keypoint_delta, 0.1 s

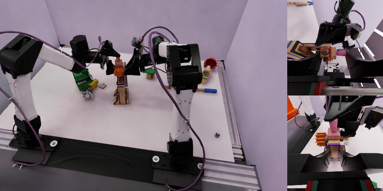R -81 538 703, -99 15 -7, -7 2 100, 31. L -109 495 703, 100 -1 -5, -1 -100 0, 78. Camera 727, 0 71 70, 100 0 0

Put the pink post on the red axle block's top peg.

R502497500501502483498501519 L499501500500511500500489501
